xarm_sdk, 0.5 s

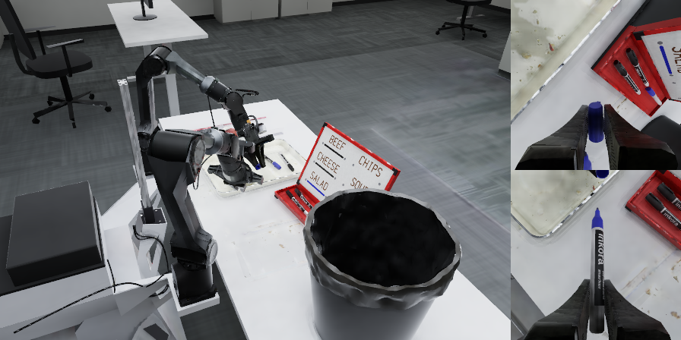R 199 -66 130, 30 32 -90, 73 -68 0, 13. L 309 45 114, 22 -48 -85, 70 -53 48, 15. Camera -132 -993 840, 32 77 -55, 92 -38 -1
right.set_servo_cartesian([199.2, -65.9, 130.1, 179.7, -26.1, 47.3])
right.set_gripper_position(108)
left.set_servo_cartesian([309.2, 44.7, 113.9, 150.5, 12.4, 45.7])
left.set_gripper_position(127)

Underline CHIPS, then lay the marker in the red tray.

right.set_servo_cartesian([246.3, -155.6, 167.4, 180.2, -26.8, 33.2])
right.set_gripper_position(0)
left.set_servo_cartesian([303.2, 43.7, 109.0, 152.1, 13.5, 45.1])
left.set_gripper_position(0)
